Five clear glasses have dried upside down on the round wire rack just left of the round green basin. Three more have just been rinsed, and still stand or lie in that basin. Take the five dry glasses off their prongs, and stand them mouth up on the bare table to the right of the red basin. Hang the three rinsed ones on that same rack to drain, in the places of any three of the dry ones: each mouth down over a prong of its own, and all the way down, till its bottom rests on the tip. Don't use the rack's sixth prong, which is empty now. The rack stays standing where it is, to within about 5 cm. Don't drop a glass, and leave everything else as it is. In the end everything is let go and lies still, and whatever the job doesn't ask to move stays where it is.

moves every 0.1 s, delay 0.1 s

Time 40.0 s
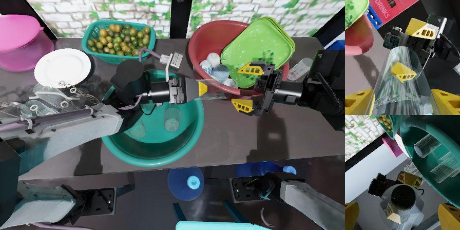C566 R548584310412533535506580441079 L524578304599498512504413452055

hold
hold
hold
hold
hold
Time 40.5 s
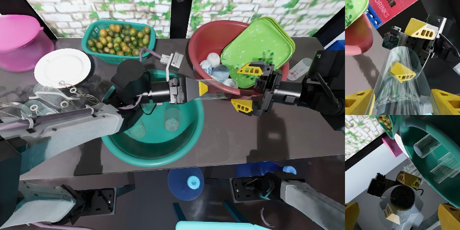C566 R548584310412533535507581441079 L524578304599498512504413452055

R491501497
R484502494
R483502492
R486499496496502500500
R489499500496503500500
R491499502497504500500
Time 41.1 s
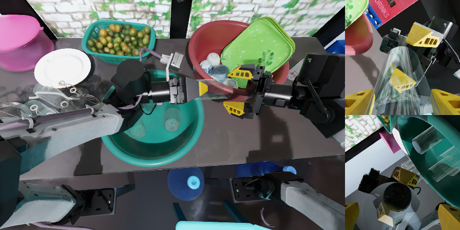C566 R541585308411532532509582444079 L524578304599498512504413452055

R495499502497504501500
R496500501496504501494
R495498501497504501494
R493497501498504500500
R494497501498504500500
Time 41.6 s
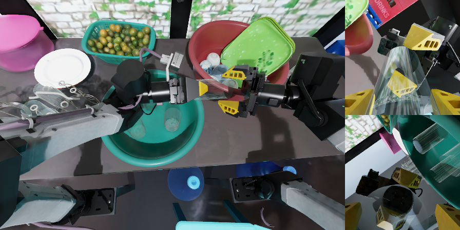C566 R538585309411532533509582443074 L524578304599498512504413452055

R496497502498504501500
R499498502498504501500
R500498501498503501500
R501498500498503500500
R501497500
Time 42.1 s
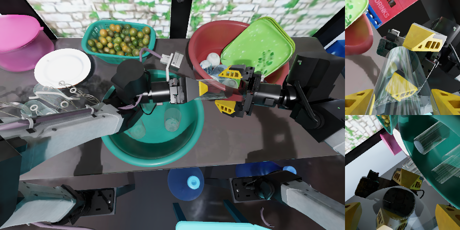C566 R536585309412532534508582443074 L524578304599498512504413452055

R501497500
R502497500
R501497500
hold
hold
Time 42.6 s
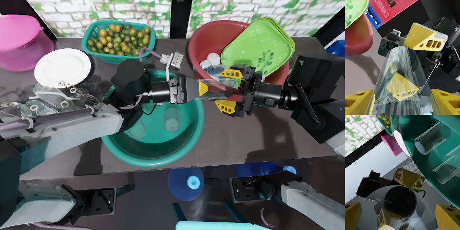C566 R536585309412533535507581442074 L524578304599498512504413452055

hold
hold
hold
R500498500501499500467
R500498500501499500467
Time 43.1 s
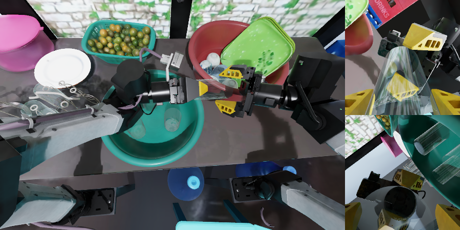C566 R536585309413533536506580441065 L524578304599498512504413452055

R500498500501499501485
R500498500501499501489
R500498500501499500489
R500498500501499500489
R500498500 L500500500500499500525
R500498500 L500500500500499500525
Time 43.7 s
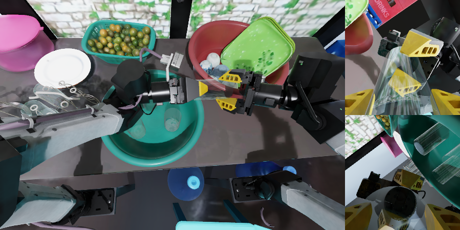C566 R536585309413533535506580441052 L524578304599498511504413451059

R508497502501500501490 L494501499499499501515
R516496504 L489504499
R522496504 L483504498
R522493504503499501490 L478504496
R524487503506498500490 L472505495498499503500
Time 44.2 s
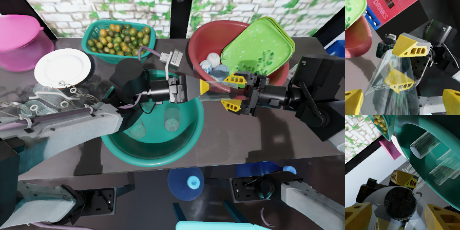C566 R543588309414535536506578437052 L522576305599497512504413450078

R526484504507498498490 L470506493498498504500
R532480505508498494490 L468507491497497508500
R536478506510497490490 L466509491497495510500
R540476508513497486490 L464508491499495511500
R528480508515496489490 L473507492501496508500
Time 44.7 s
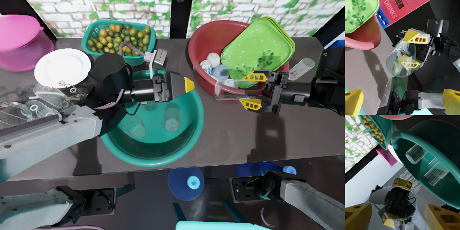C566 R557584309418545535511573432052 L511575304598507518515411457078

R529484508515496487490 L473509493501496508500
R534488506510497485490 L470514493499495511500
R543489509509498482490 L464515494498493512500
R532492509510497485490 L473509495502495508500
R533495509510497485490 L474508495502495509500
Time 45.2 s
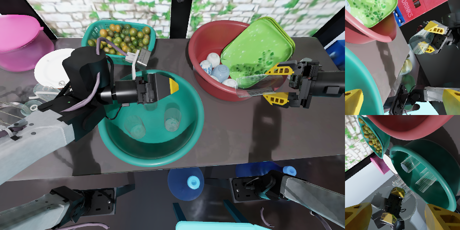C566 R569580311425555537523574437052 L503576303595518523527412461078

R537496507507498484490 L471514495499494511500
R545495510506499482490 L466510498500492512500
R533496508505498486490 L475502500504494508500
R530498507504498487490 L477499501505495508500
R530499506503499488490 L476500500503495509500
